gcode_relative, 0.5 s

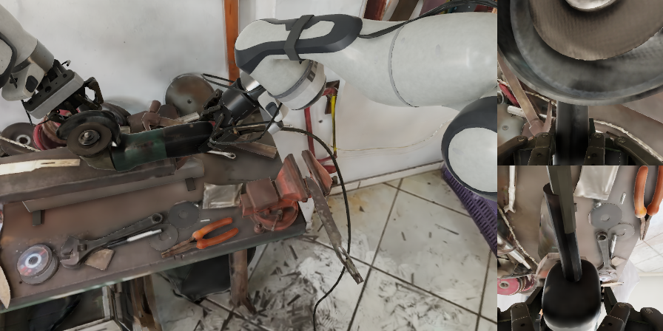R 603 48 214, -3 72 -70, -100 -4 1, 70. L 717 287 207, -4 -36 -93, -38 87 -32, 33. Camera -5 65 926, 58 -13 -81, -21 -98 0

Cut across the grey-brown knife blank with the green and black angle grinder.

T1 G91 G1 X-0.7 Y-1.7 Z3.0 A0.0 B0.0 C0.0 S87.7
T2 G91 G1 X-0.2 Y0.6 Z3.6 A0.0 B0.0 C0.0 S69.9
